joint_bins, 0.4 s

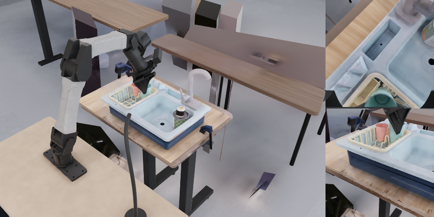R joints 5 114 105 -63 24 51, 427 1 106, 31 -38 -87, -76 -65 1, 47. Camera -373 -860 881, 58 55 -60, 69 -73 0

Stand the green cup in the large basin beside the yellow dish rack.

117 130 173 91 125 117 102
